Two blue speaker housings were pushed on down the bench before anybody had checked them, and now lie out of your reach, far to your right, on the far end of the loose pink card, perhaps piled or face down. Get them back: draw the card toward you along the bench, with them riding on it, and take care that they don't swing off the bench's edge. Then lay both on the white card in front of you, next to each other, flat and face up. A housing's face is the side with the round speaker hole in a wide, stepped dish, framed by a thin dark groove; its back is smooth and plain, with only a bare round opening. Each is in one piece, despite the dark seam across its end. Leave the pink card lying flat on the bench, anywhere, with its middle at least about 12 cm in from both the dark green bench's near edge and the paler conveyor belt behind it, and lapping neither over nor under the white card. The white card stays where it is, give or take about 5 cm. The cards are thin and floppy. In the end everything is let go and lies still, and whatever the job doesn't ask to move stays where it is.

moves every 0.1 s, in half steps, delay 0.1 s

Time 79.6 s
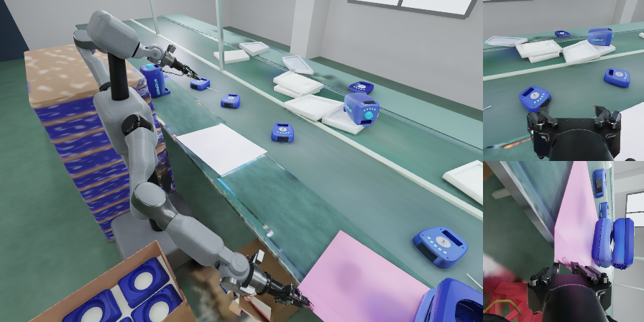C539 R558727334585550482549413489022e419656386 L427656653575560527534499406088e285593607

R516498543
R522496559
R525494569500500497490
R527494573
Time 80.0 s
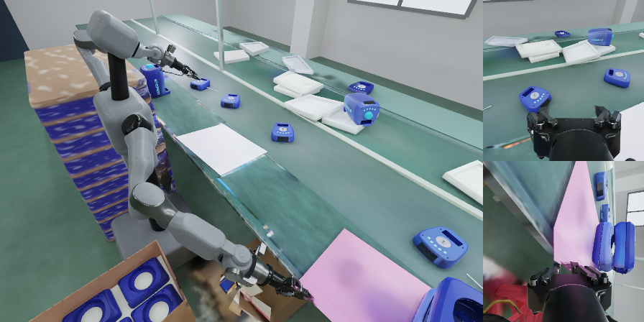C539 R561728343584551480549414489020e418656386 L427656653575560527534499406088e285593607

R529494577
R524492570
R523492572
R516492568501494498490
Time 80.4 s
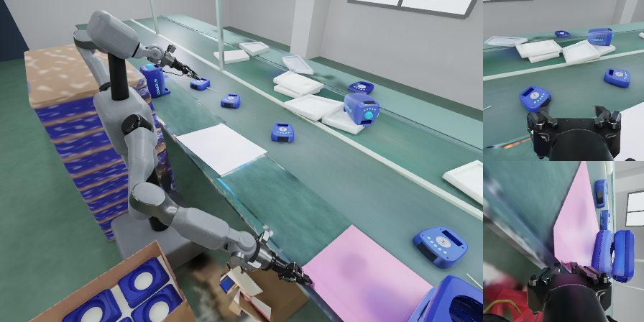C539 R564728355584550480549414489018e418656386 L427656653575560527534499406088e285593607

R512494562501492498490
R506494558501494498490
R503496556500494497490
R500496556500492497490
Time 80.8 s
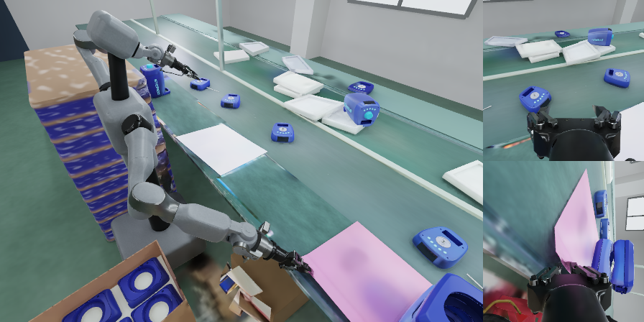C539 R565728366585550483550414491016e417656386 L427656653575560527534499406088e285593607

R499496553501492498490
R499496553501494498490
R498496555501494498490
R494496557501492498490
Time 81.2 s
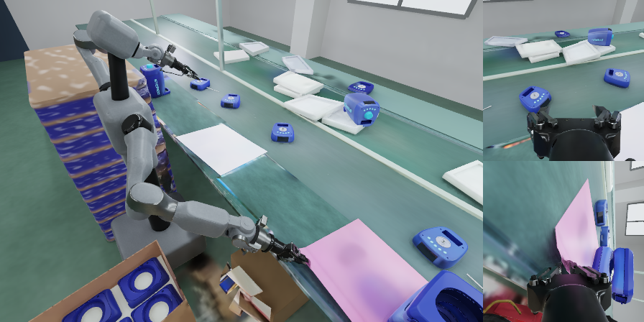C539 R564728374585551485550414492014e416656385 L427656653575560527534499406088e285593607

R490494556501490498490
R483496552501490498490
R479496551501492498490
R479496551501492498490
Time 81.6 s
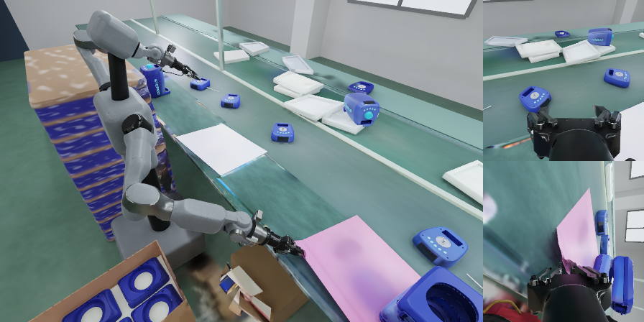C539 R561728383586551490550414494013e412656384 L427656653575560527534499406088e285593607

R479496554501490498490
R478496553501490498490
R476496552501490498490
R475494553501490498490
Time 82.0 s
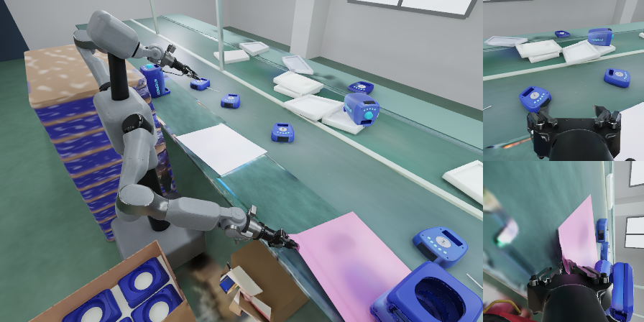C539 R556728391586551494550414497013e408655383 L427656653575560527534499406088e285593607

R478494553501490498490
R478496553501490498490
R477496554501490498490
R475496553501490498490
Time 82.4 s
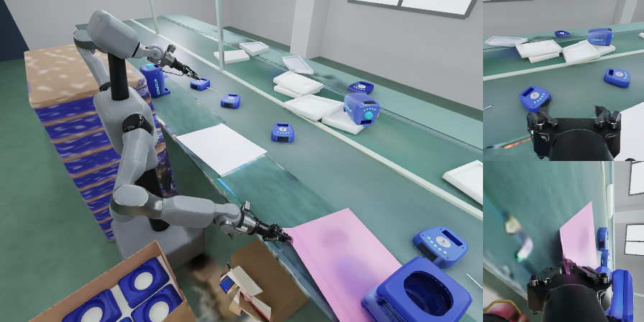C539 R551728399586551498551414500012e403655383 L427656653575560527534499406088e285593607

R477494554501490498490
R475494553501488498490
R475494553501488498490
R475496553501490498490
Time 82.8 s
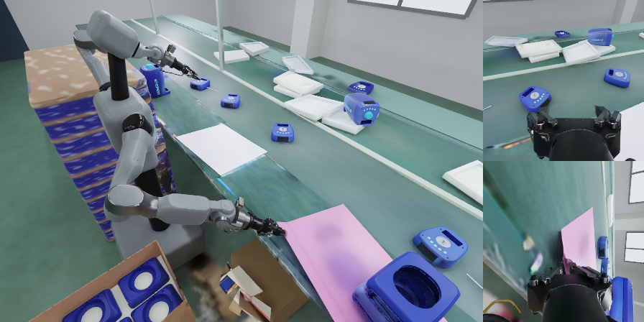C539 R545728406586551503551414503011e400654382 L427656653575560527534499406088e285593607

R475494556501490498490
R474494555501488498490
R473494552502488497490
R473496552502488497490
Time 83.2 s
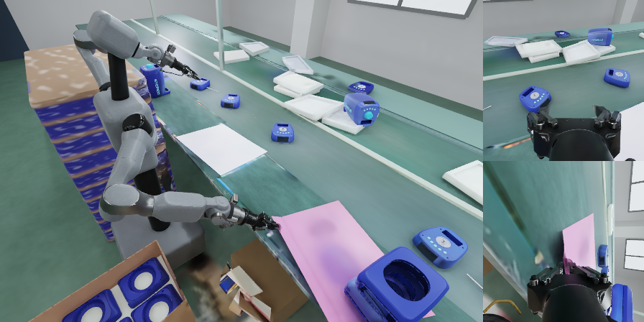C539 R540728414586550508550414506011e397653382 L427656653575560527534499406088e285593607

R474496555501488498490
R473496557503488500490
R473494557503488500490
R472494554501488498490
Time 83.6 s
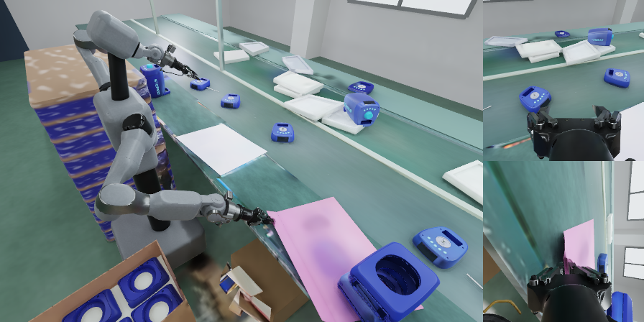C539 R535728422585551513550414509010e394652382 L427656653575560527534499406088e285593607

R471494555501488498490
R471496555501488498490
R471496555503488500491
R471496555503488500491
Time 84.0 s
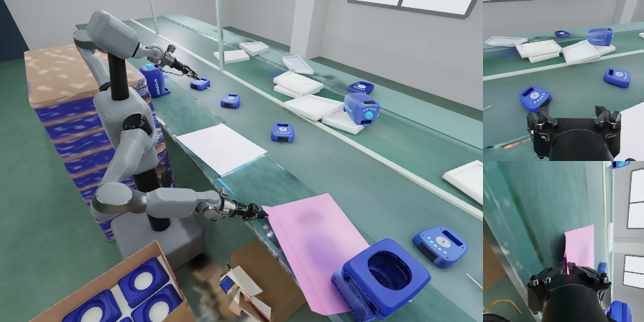C539 R530728429584551518549414512010e392651381 L427656653575560527534499406088e285593607

R471496555501488498491
R471496555502488497491
R471496555504488498491
R469496554503486500491
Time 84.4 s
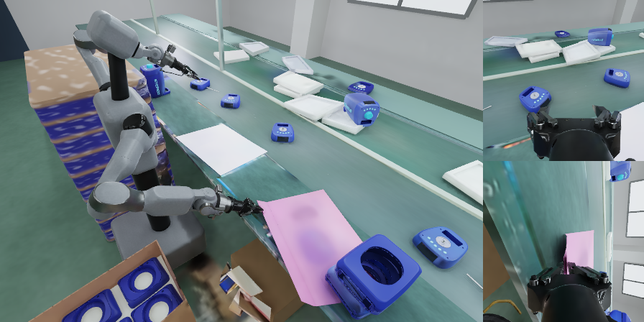C539 R524728437583550523548414515010e390650381 L427656653575560527534499406088e285593607

R469494554503486500491
R471494553501486498491
R471494555501486498491
R470494557501486498491
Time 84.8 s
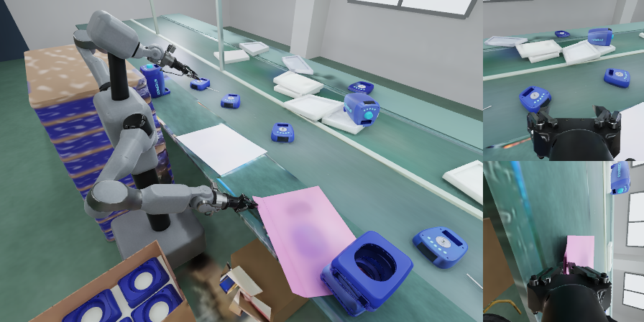C539 R518729445581551530547414518010e389648381 L427656653575560527534499406088e285593607

R471492555502488497491
R469494554504488498491
R471494553503486500491
R469492554501486498491
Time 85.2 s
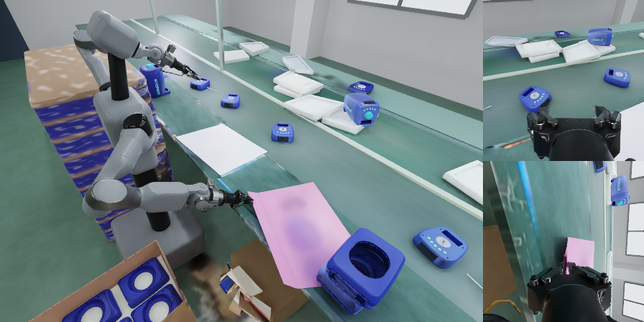C539 R513729453579551535546414521010e388647381 L427656653575560527534499406088e285593607

R469492554501486498491
R471492555504486498491
R471492555502486497490
R471492555501486498490
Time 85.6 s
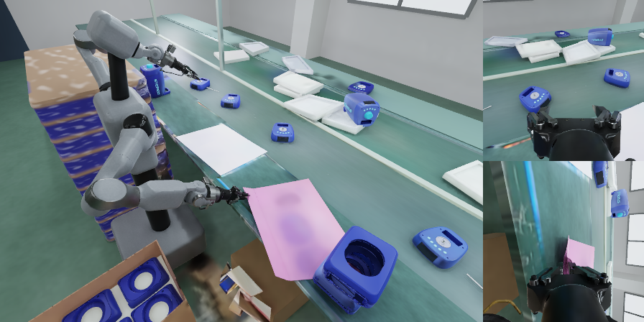C539 R507729461576551541544414525010e388646381 L427656653575560527534499406088e285593607

R471490555503486500490
R471490555502486497490
R468492556502486497490
R468492556503488500490
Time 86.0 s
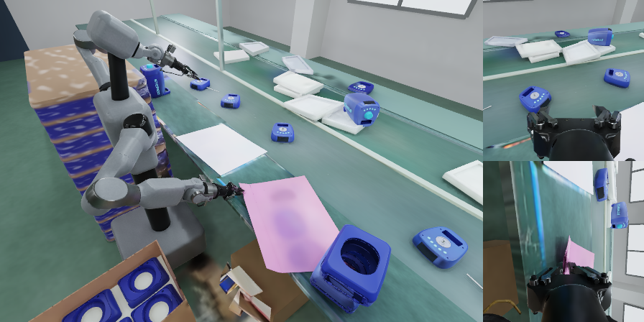C539 R502729469573551546543414528011e389645381 L427656653575560527534499406088e285593607

R469490554503488500490
R469490554502486497490
R469492554502486497490
R469490554501486498490
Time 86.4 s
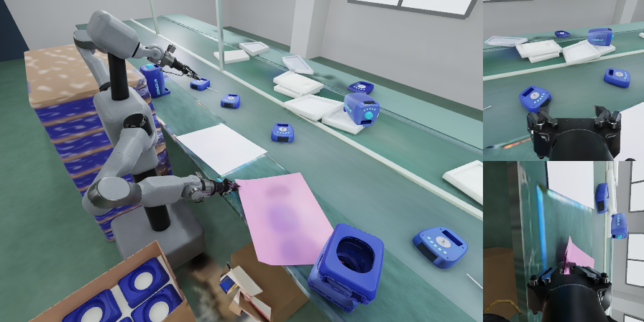C539 R496729476570551551541414531012e391644381 L427656653575560527534499406088e285593607

R471488555504486498490
R473490549504488498490
R479490541502490497490
R488490531502492497490
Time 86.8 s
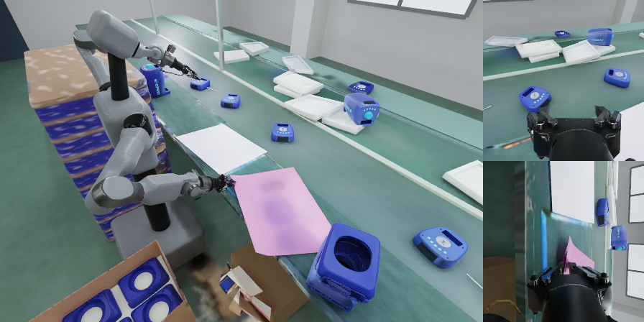C539 R490729484565551556539414533012e394644381 L427656653575560527534499406088e285593607

R493490524502494497490
R498490513
R500488510
R501490508
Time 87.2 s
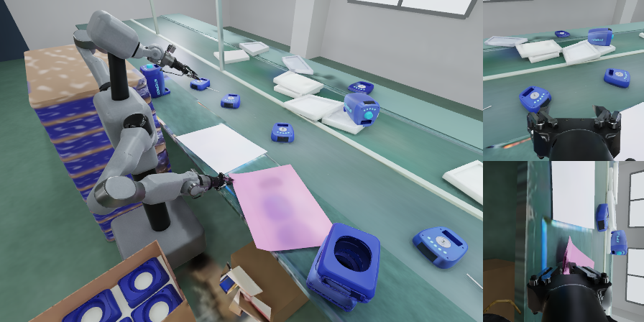C539 R489729486564551557538414534012e395643381 L427656653575560527534499406088e285593607

R501490508
R503490507
R504490508
R504492505
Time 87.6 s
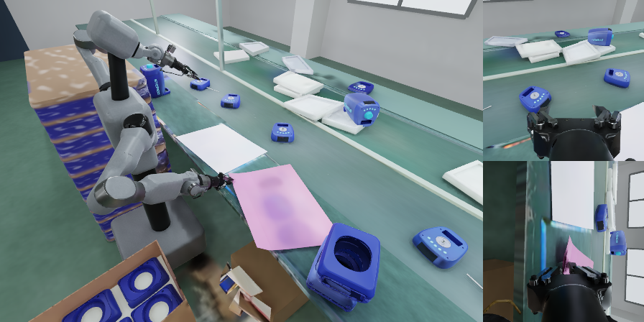C539 R489729487564551557538414534012e395643381 L427656653575560527534499406088e285593607

R502494504
R500496503
hold
hold
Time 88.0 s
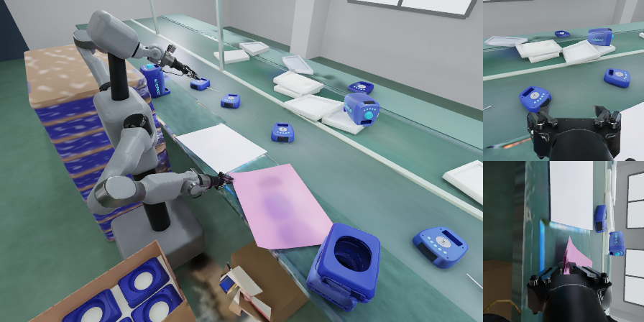C539 R489728487564550558537413533012e395643381 L427656653575560527534499406088e285593607

hold
hold
R502500501500500500514
R502502501500500500511
R500502500500500500509
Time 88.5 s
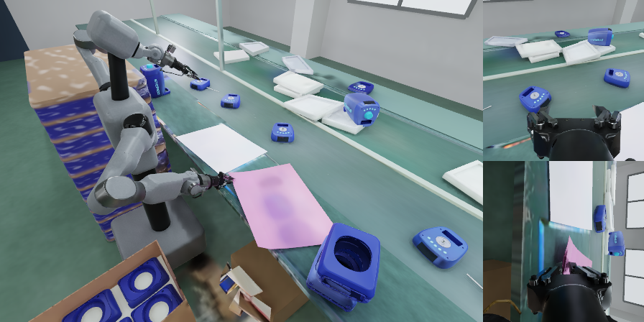C539 R489728488565550558537413533020e395643381 L427656653575560527534499406088e285593607

hold
R493502493
R488502486501502498500
R477498474504502498505
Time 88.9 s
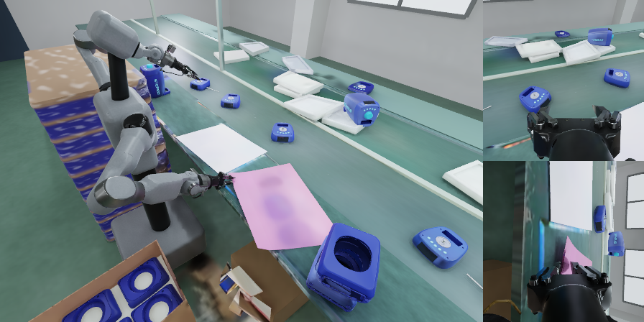C539 R489728487565549558536413533022e394643381 L427656653575560527534499406088e285593607

R465496466505502496505
R483478454503506500517
R503464451499512504514
R541434448493518510523
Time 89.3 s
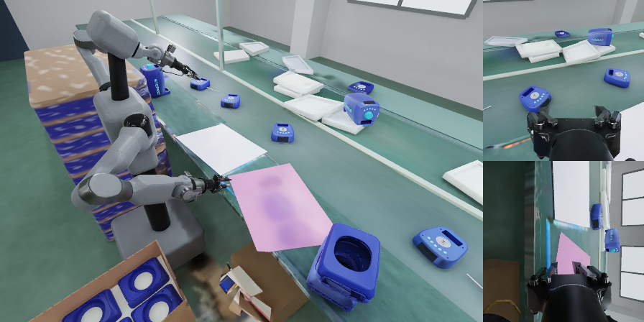C539 R486724478568548556537412530037e383639381 L427656653575560527534499406088e285593607

R562418450490522515516
R578400455488524514524e486516502
R580400451489526516516e514528498
R587396449491526513515
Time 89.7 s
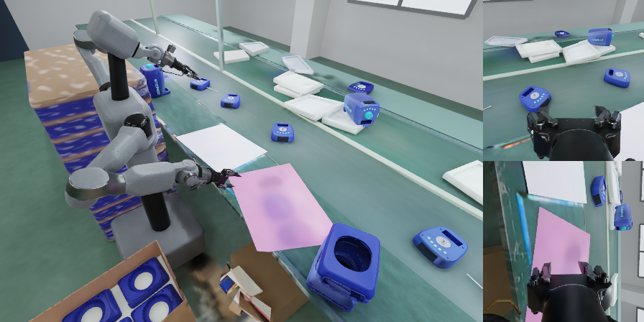C539 R499708466568562538555422528064e381638381 L427656653575560527534499406088e285593607

R587402446490526515508
R589420428491530513505
R589432418492532511500
R584454400495538514500
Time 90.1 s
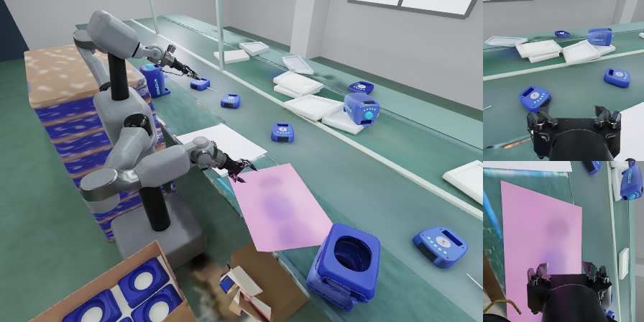C539 R514694455567571522567429522071e393640381 L427656653575560527534499406088e285593607

R586464394495540514500
R584472388497540515500
R584472388497540515500
R583472385495542514500
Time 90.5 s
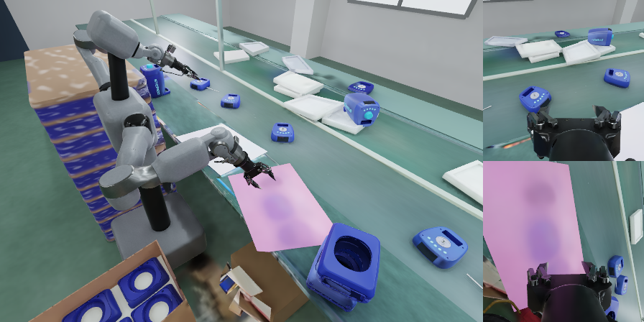C539 R532686431561579498579439501071e411638383 L427656653575560527534499406088e285593607

R582472386495542514500
R581474388497542515500
R582474386497542515500e601510541
R579474387498542513500e605514552
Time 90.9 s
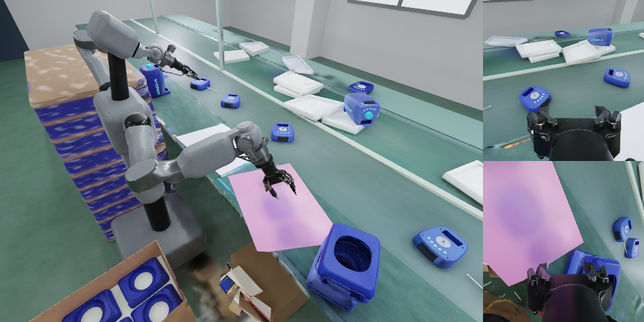C539 R548681409549585478583447480071e430636390 L427656653575560527534499406088e285593607

R579474387498542513500
R572478394498540513500
R564482405501538513500
R543482425501530513500
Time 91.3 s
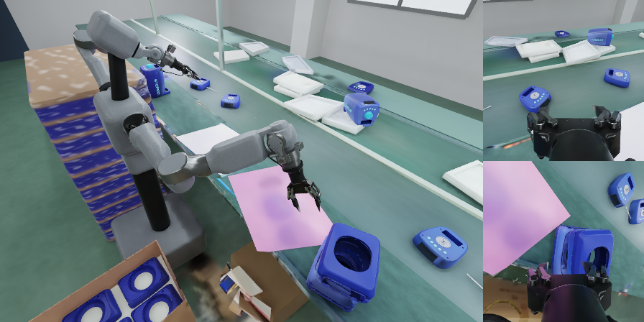C539 R563678390534588466579454461071e449636402 L427656653575560527534499406088e285593607

R531474439499522509500e557444562
R509492462499512504500
R498500479499506502500
R498502496
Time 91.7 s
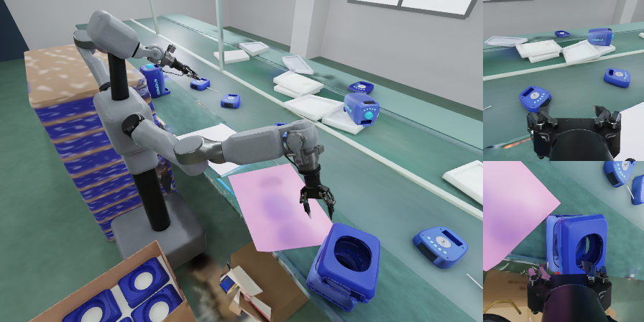C539 R567674382528588462577456454071e458629410 L427656653575560527534499406088e285593607

hold
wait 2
R507510490504496498506
R514522480505492496506
R518546461507490497500
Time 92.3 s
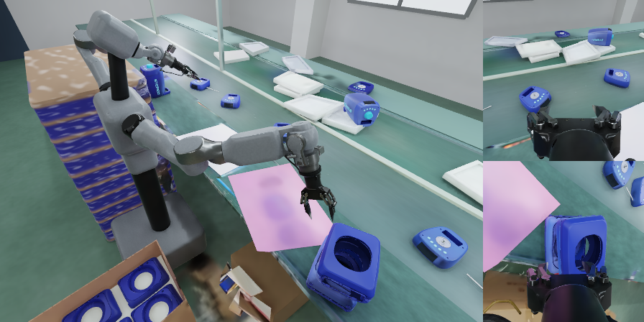C539 R569676381530589465578456456076e458629410 L427656653575560527534499406088e285593607

R523564453507488497500
R522568454504494498494
R518568464502498501494
R517558475500500503492
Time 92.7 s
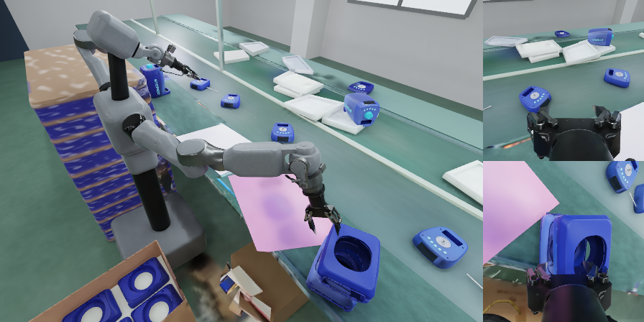C539 R574689374534589471580456460073e460632412 L427656653575560527534499406088e285593607

R513548478499502502495
R508534481
R504522488
R502510494500502500460
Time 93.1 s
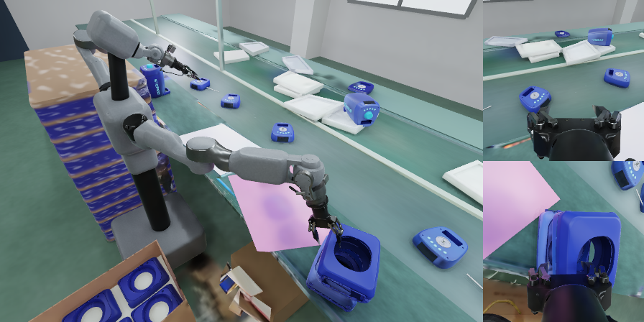C539 R576696371533589470580456459068e464633417 L427656653575560527534499406088e285593607

R500504497500500500460
R500502500500500500460
R497502500502500501460
R497502500502500501460
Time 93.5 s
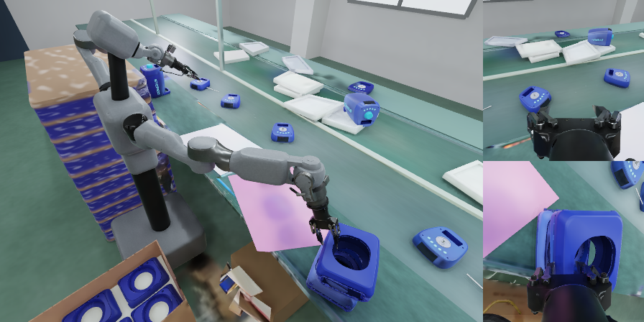C539 R577697370534589470580456459045e464633418 L427656653575560527534499406088e285593607

R497502500500500500460
hold
hold
hold
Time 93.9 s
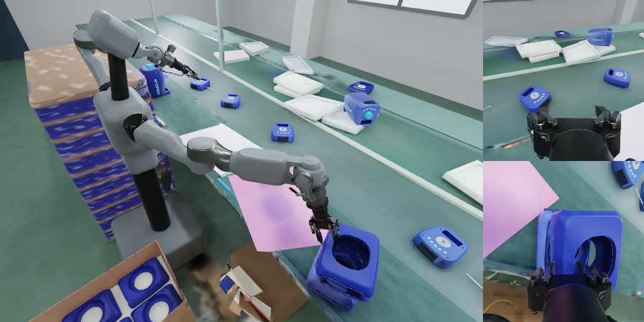C539 R577697370534589470580456459045e464633417 L427656653575560527534499406088e285593607

hold
R497494500
R496484502
R488462506
R481444509
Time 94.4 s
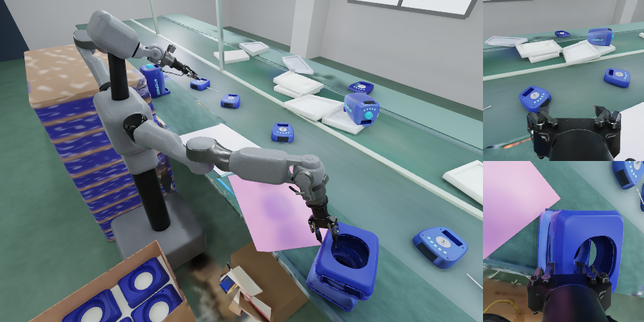C539 R575694371533590470580457459044e462633415 L427656653575560527534499406088e285593607

R472434519
R465430529
R475444529
R486458524
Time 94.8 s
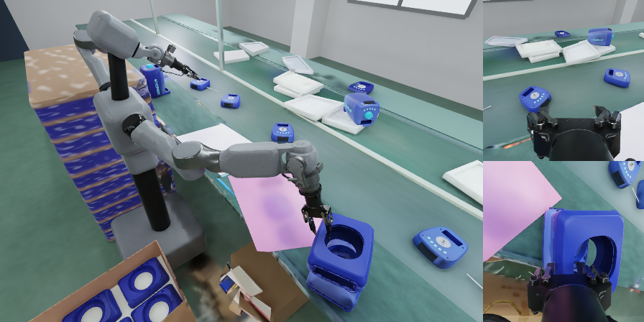C539 R567682374532590470580457458044e455632407 L427656653575560527534499406088e285593607

R494476513
R502488504
R503494500
R503494500
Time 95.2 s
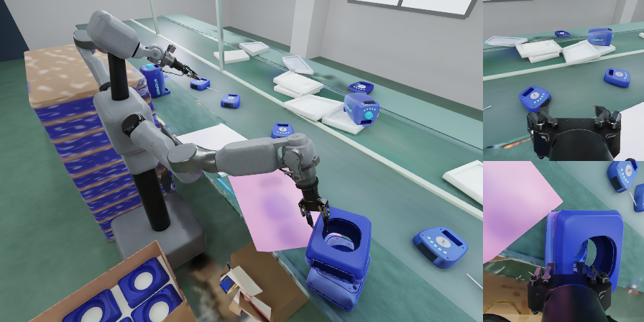C539 R566680376533589470580457459044e453632405 L427656653575560527534499406088e285592607

R503494500
R503494500
R503496500
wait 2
R492494511 L507502497508508503495
R482490526 L513504495515516503495
R464484558509498501490 L527508492529530508491
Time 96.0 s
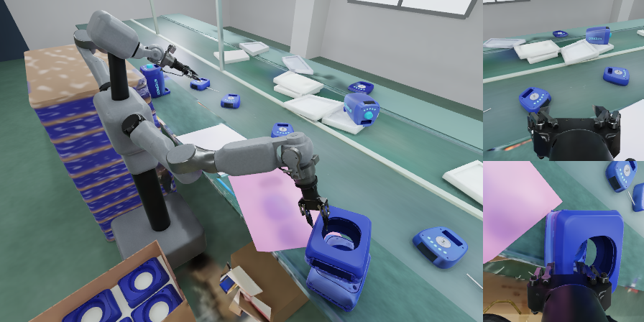C539 R564678377533589469580456458044e452632404 L428656652576560526529505404084e287591608

R451478578513496502490 L537512489541540511493e545462502
R471484555509494501490 L525508493526524508500e535464495
R451486578519494504490e455454471 L527514490530530509500
R427482605531494507490e438436464 L543514484548550512500
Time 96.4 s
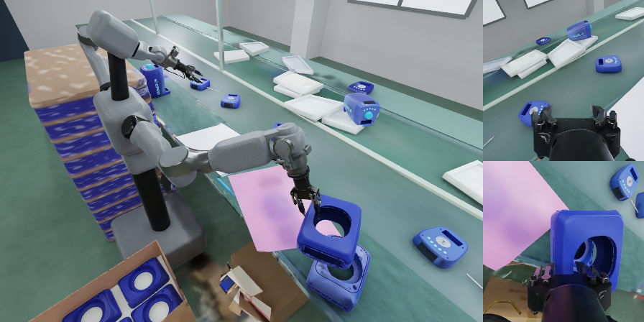C539 R559676388533592476581460457044e447630400 L435658650578558522503531405078e294587609

R405474632545490509490e423420461 L551518472554556511500
R385470644555490512490e412422455 L552516468553558508500
R368476647562492516490e404434452 L551516458551560507500
R361480647565492516490e403450454 L551514458551560504500
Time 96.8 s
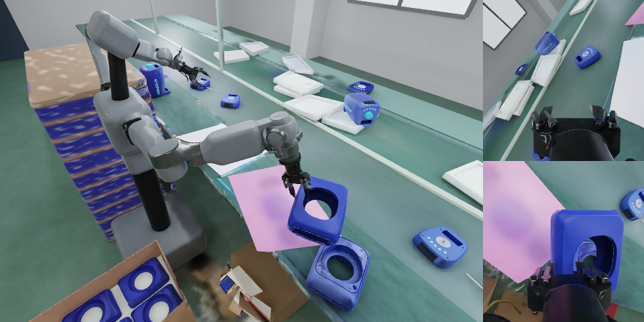C539 R549670410530595499585473456044e439622396 L446661643582557510464564432078e304583611

R371480639562492516490e411468460 L550510452552560500500
R396482620550492513490e432482472 L549508451551560497500
R421482606540490509490 L546504442550562491500
R426480602538490509490 L544500441548562487500
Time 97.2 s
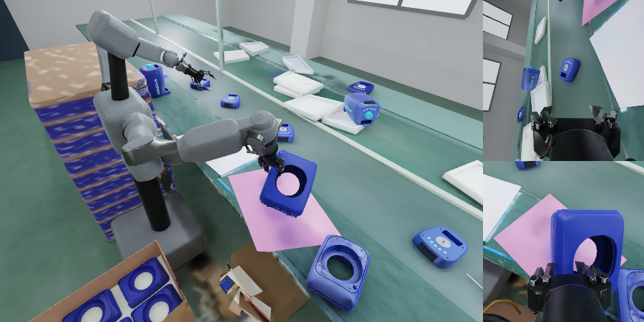C539 R527666436521590538590498455043e425616390 L456662631584553493446583483078e314581613

R425478607540492509490e455484488 L539500437546560483500
R428478606540492509490e452476491 L539496437547560479500
R424484601538490509460 L533492432544560475500
R424484605538490509460 L528486432543558469500
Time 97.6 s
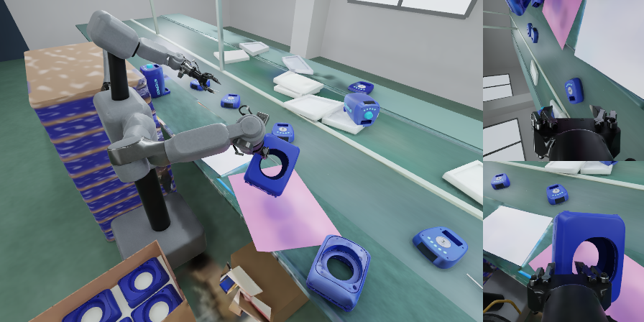C539 R513661459513576563591515463041e416614387 L463661617584547472464586536078e322584618

R423478607540490509460e463488494 L522482430541556465500
R423478607540490509490e464474499 L519480431541556463500
R423486603536490511490 L515476433539556459500
R423484607539490510490 L509472435537554455500
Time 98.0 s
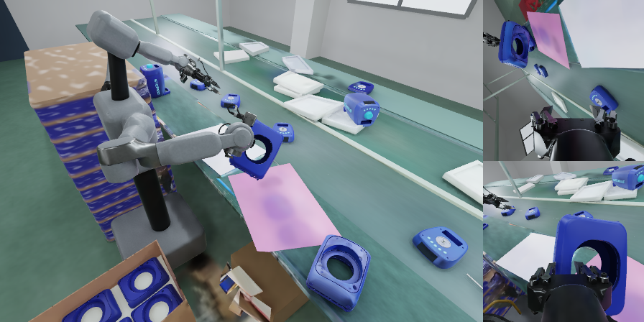C539 R500656478506558581592528473039e411614386 L466657604579538452503576565078e326589622

R422478609542490510490e486492500 L500470437533550450500
R420478607540488509490e495486504 L496466436531548446500
R421484606539490510490 L493470444527544451500
R420482607541490511490 L492470448525542454500
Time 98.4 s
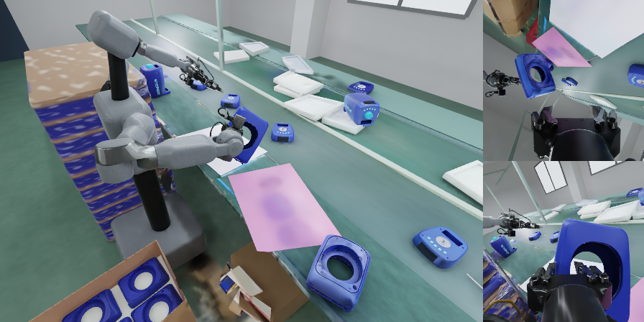C539 R484651503498529596592539491038e410615386 L465650589567522430558543569078e334594626

R419476609541488511490 L495478465517530465500
R420474607542488510490 L500488478510518478500
R420474607542488510490e564520513 L501496491505508489500
R418476606541488511490e581526520
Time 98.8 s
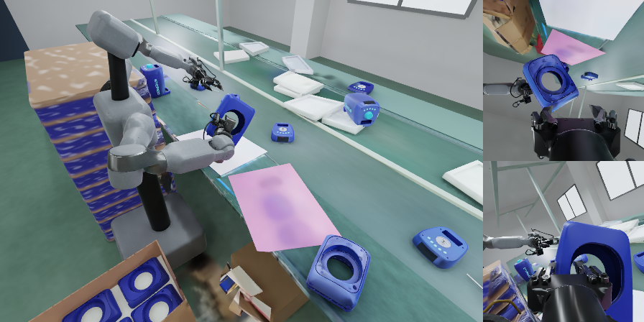C539 R470646525490499599589544509037e419622387 L464647583559517421574525562078e339596627

R424480598536490511490
R430480590535490510490
R449486562526492508490
R465492539517494507490
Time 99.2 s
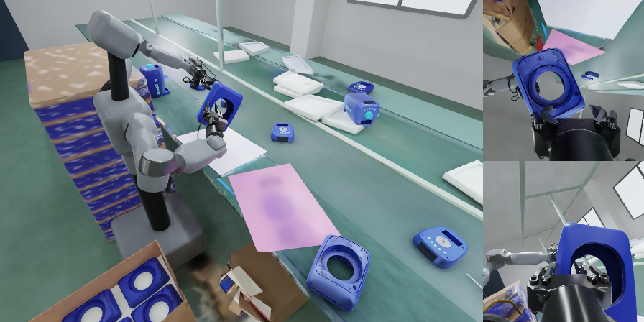C539 R457642543484476596586545525037e433629391 L464647583559517421574525562078e339596627

R487496518508498503490
R494500505
hold
hold
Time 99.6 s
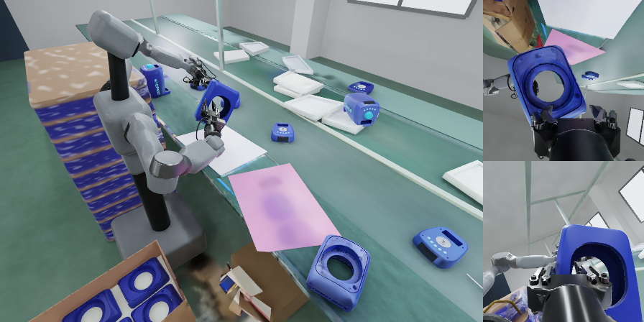C539 R455642545484473595585544527037e438632393 L464647583559517421575525562078e339597627

L503510495494504505500
L508522489487508508500
L518548478474514516500
L522566472462520522500
